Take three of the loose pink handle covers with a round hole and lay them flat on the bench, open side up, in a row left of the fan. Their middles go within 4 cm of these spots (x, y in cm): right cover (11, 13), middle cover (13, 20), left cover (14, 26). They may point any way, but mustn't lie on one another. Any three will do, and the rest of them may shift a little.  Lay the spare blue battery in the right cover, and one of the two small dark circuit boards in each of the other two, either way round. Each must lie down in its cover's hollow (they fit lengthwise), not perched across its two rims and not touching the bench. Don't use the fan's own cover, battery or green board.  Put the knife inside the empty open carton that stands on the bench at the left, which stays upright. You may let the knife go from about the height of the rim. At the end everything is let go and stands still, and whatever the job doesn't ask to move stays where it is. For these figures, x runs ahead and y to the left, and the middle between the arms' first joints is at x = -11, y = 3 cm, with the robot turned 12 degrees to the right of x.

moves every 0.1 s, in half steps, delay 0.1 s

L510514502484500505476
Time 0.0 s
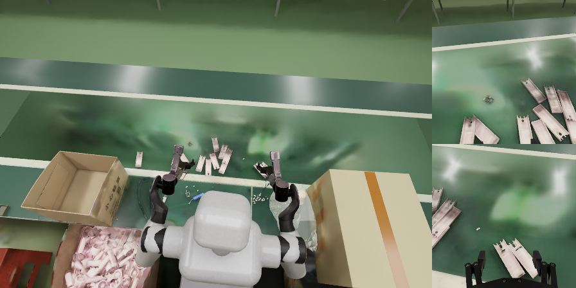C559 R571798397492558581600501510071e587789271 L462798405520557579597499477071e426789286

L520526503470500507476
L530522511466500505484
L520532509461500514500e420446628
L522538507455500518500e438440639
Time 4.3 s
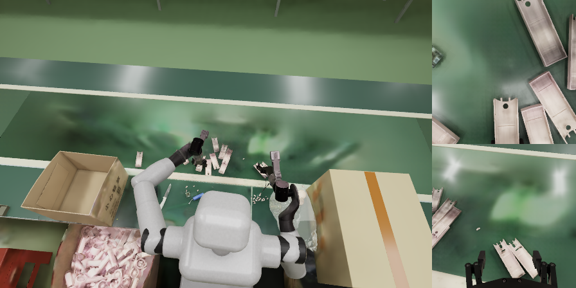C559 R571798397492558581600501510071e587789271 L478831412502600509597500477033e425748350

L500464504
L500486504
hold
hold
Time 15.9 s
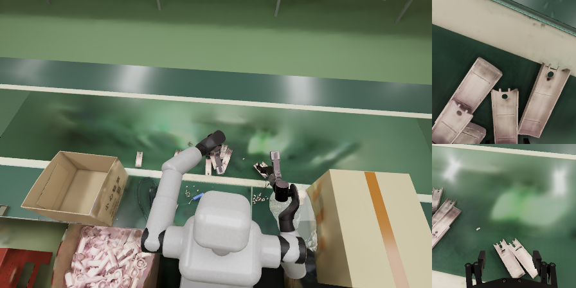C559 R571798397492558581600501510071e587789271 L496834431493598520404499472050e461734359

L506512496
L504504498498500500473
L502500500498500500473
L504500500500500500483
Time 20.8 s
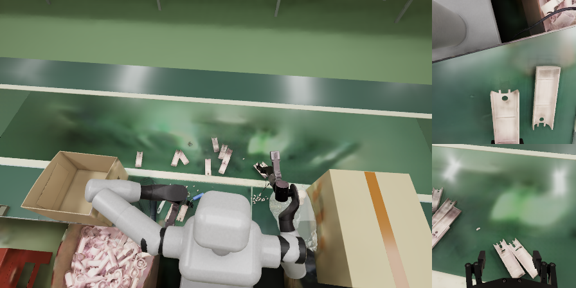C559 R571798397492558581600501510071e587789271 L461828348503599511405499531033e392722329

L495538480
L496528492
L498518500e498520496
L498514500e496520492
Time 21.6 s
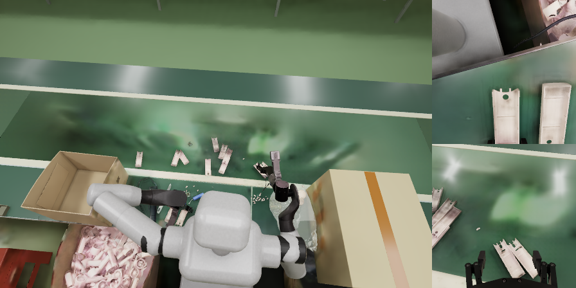C559 R571798397492558581600501510071e587789271 L460834346503599511405500533043e391727328

hold
hold
L498488500
L498476500
L502458502
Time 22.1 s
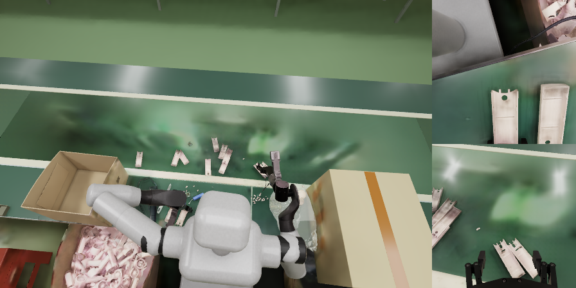C559 R571798397492558581600501510071e587789271 L460833346503599510405500532043e390726327

L502446504
L502462504
L502486504
hold
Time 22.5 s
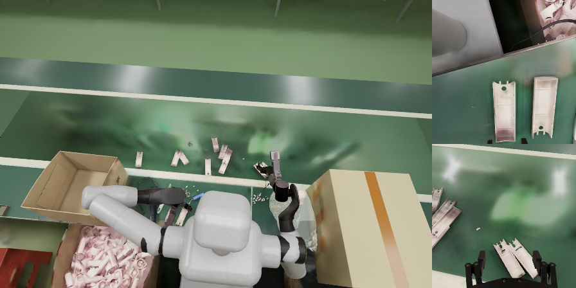C559 R571798397492558581600501510071e587789271 L460826346503599510405500532043e389724325

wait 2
L507488516498498500500
L513478527498494500500
L520476555500492502500
L527482567500492502500
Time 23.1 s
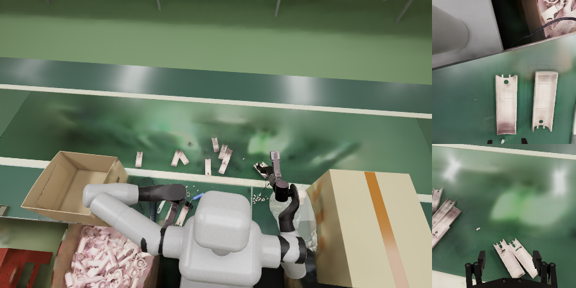C559 R571798397492558581600501510071e587789271 L462823350503600507404500528043e391723328

L523488561502494500500
L523492557500494500500
L525492563498490500500
L527490569500490502500
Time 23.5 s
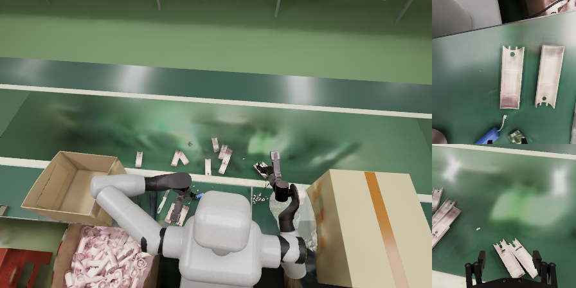C559 R571798397492558581600501510071e587789271 L467821362502600507403501522043e397722336

L527494569500492502500
L529496571500492500500
L529494569498490500500
L529496567498490500500
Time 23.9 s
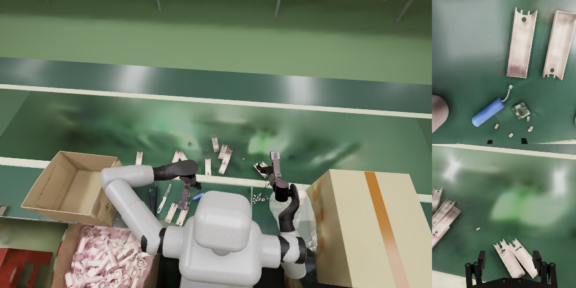C559 R571798397492558581600501510071e587789271 L473820375501600505401500516043e405721344

L529496569500490500500
L527496565498490500500e552490534
L529498565498492500500e556490534
L527496573500492502500
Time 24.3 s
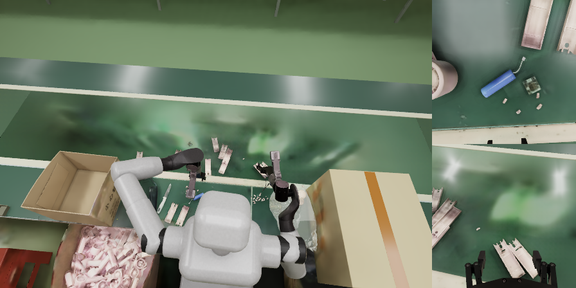C559 R571798397492558581600501510071e587789271 L478819388501600504400500509043e415721350

L527496567498490502500
L529496565498490500500
L529498565498490500500
L525498561498490500500
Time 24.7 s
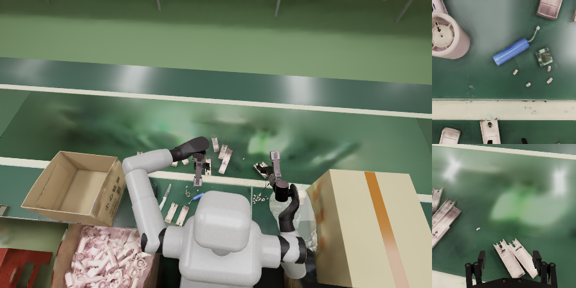C559 R571798397492558581600501510071e587789271 L484818402500600502400500502043e425721355

L516500539
L513500529498496500500
L515500529498496500500e540496510
L515498531500496500500e540494510
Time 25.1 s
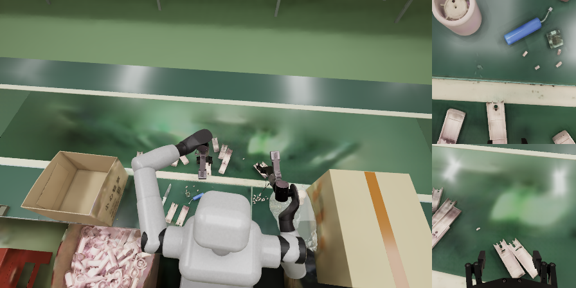C559 R571798397492558581600501510071e587789271 L487818409501600500400501498043e433723358

L509498528500496502500
L507498522
L507500516
L507502512500498500500
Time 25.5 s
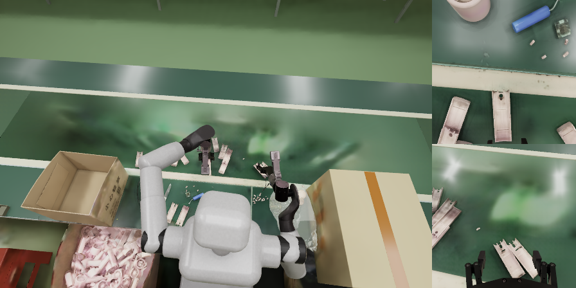C559 R571798397492558581600501510071e587789271 L489818414500600501400500496043e439723359

L507502512
L507500512498496500500
L507500512
L506502506
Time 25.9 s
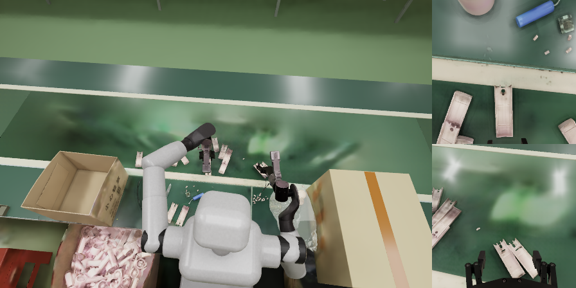C559 R571798397492558581600501510071e587789271 L490817416499600500400499494043e442723360

L502502500e508492502
Le504490502
L498498504
hold
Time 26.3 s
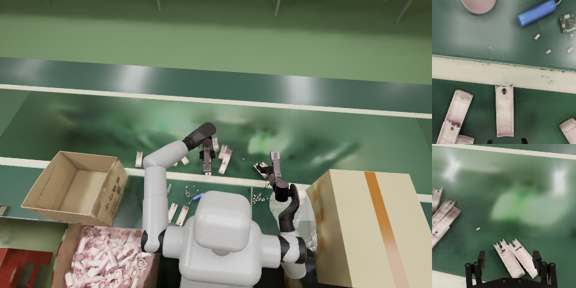C559 R571798397492558581600501510071e587789271 L490818416499600500400499494043e443723360

hold
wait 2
L502516492500500500507
L501532482500502500507
L499554472
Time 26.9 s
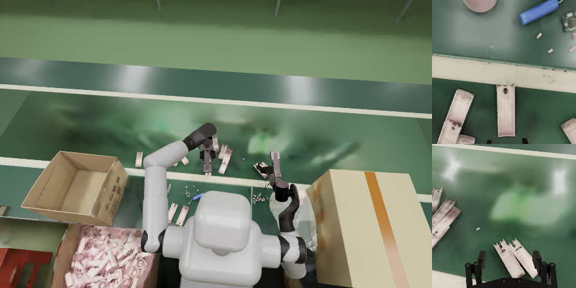C559 R571798397492558581600501510071e587789271 L491820415500600501400500495049e443724360

L497564470
L499560478
L499548488
L500532496
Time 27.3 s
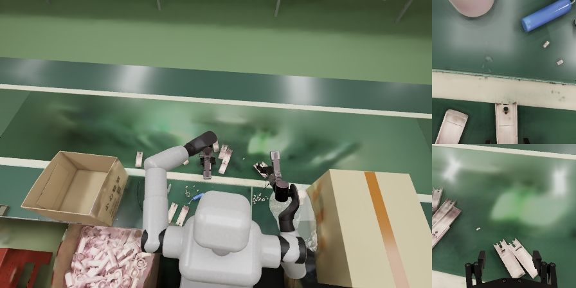C559 R571798397492558581600501510071e587789271 L491831411500600500400500495050e443728360

L498524498
L498516500
L498512500
L500506500500500500474
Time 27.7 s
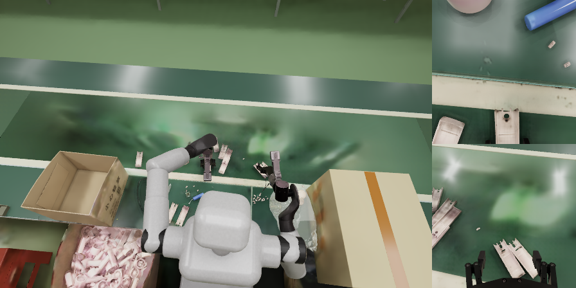C559 R571798397492558581600501510071e587789271 L490835411500600500400500495050e444731359

L500504500500500500474
L498502500500500500483
L498502498500500500491
L498502498500500500491
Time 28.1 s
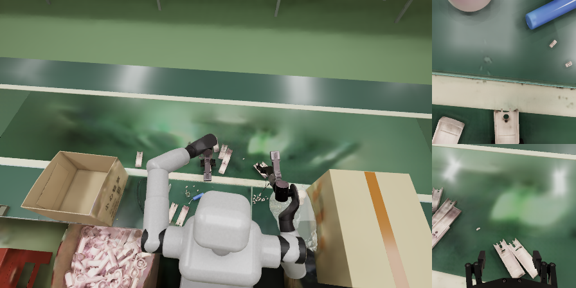C559 R571798397492558581600501510071e587789271 L491835411500600500400500495033e444730359

L498502498500500500491
L498488500
L500476500
L502456500
L502444502
L500460506
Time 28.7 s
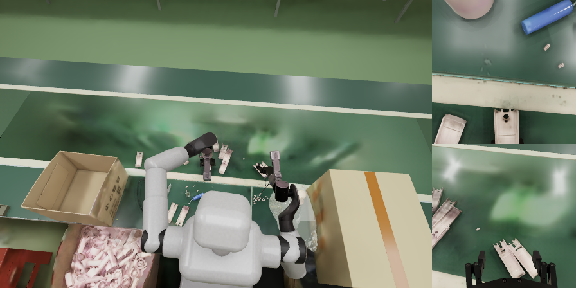C559 R571798397492558581600501510071e587789271 L490828411499600499400499495033e443728360

L502484504
hold
hold
hold
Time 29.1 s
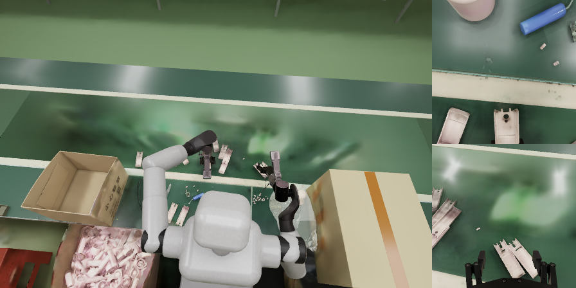C559 R571798397492558581600501510071e587789271 L490826411500600500400500495033e440725359

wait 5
L497484488500504500490
L495468474500506500490
L490470454500508500490
L487480439500510500490
L485486437500510500490
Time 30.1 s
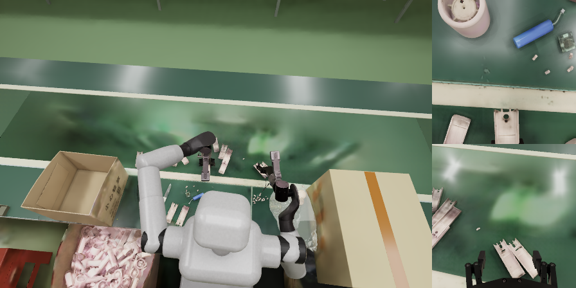C559 R571798397492558581600501510071e587789271 L489821403500600500400500500033e434720358

L485492435500510500490
L483496431500510500490
L483500427500510500490
L490500452500508500490
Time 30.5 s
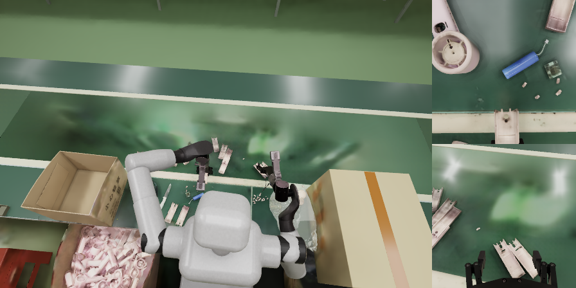C559 R571798397492558581600501510071e587789271 L486820389500600501400500507033e425717355

L490500450498508500490
L487502439500508500490
L483504427500510500490
L488502450498508500490
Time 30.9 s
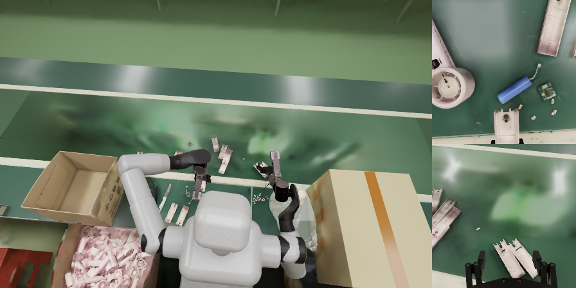C559 R571798397492558581600501510071e587789271 L483820377500600501401500513033e419716353

L490502452498506500490
L487502440500508500490
L483504425500510500490
L488504450500508500490
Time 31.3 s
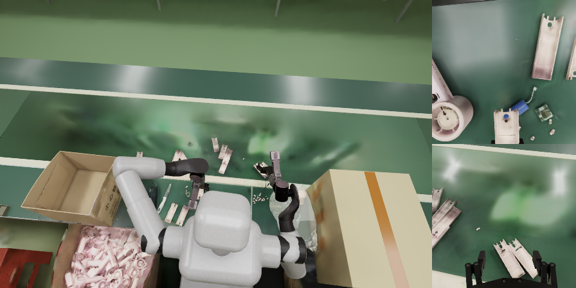C559 R571798397492558581600501510071e587789271 L481821366500600501402500518033e414715350

L490506450498508500490
L487506439500508500490
L485508425498510500490
L488506448498508500490
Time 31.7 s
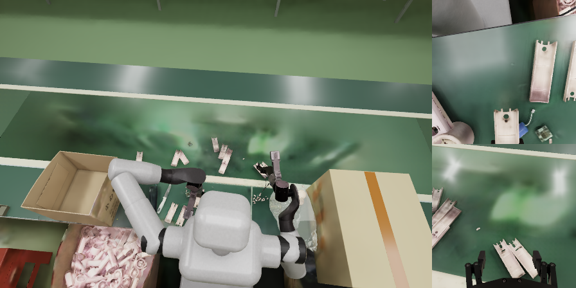C559 R571798397492558581600501510071e587789271 L479821354500600501403500524033e410716348

L488514450498506502490
L487522440500508502490
L485526425498510500490
L490516450498506500490
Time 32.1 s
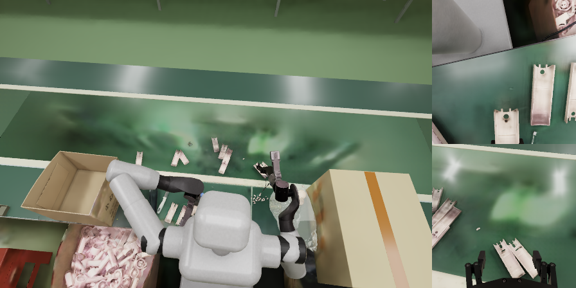C559 R571798397492558581600501510071e587789271 L476825344500600501404499529033e409718346

L492528464496506500490
L495542470500506500490e496544496
L493542474e494546494
L497532484
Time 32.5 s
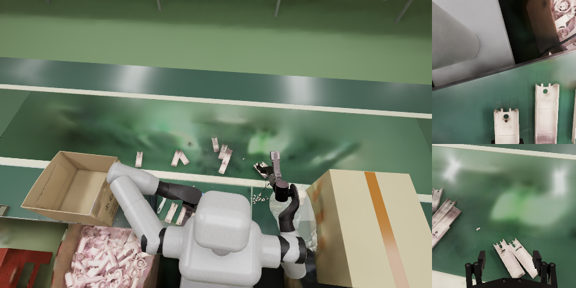C559 R571798397492558581600501510071e587789271 L475831338500600501405500532033e408723346

L500522498
L500516498
L500508498498500500514
L500504498498500500511e496510496
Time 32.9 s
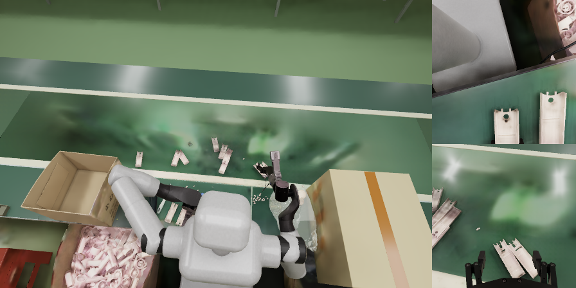C559 R571798397492558581600501510071e587789271 L475834338500600500405500532035e408726346

L500502498500502500508e496510496
hold
hold
hold
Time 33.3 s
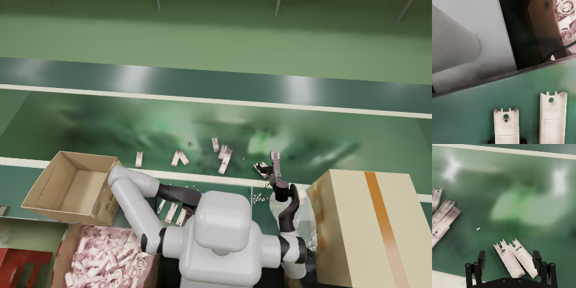C559 R571798397492558581600501510071e587789271 L475834338500600501405500532043e407726345

L500488498
L500476500
L500458504
L500446504
L502464504
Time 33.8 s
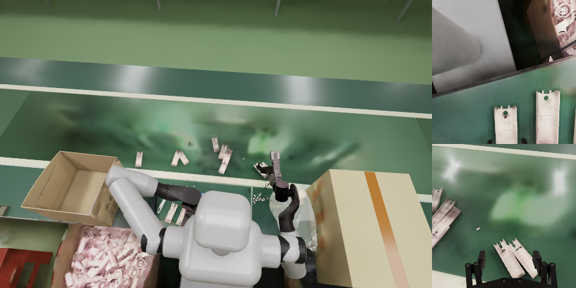C559 R571798397492558581600501510071e587789271 L475827337500600499405500532043e406724344

L502488506
hold
hold
L493488518498486500493
L486478535496474502493
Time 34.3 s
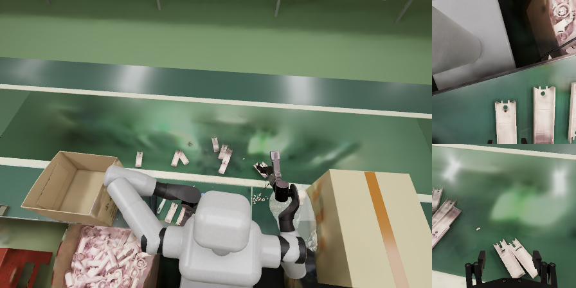C559 R571798397492558581600501510071e587789271 L474825338500600498404500529041e404722343

L480476557498466502495
L477480565498464500500
L473486571498462500500
L473488571496460500500e492478490
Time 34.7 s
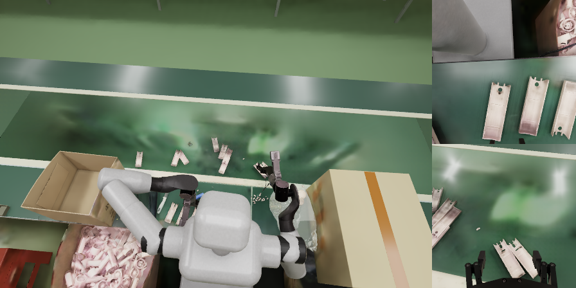C559 R571798397492558581600501510071e587789271 L470821349500600495400500504036e401719340

L484492545498476500500e500478500
L484494543500482502500
L484494539498478500500
L482494545498476500500
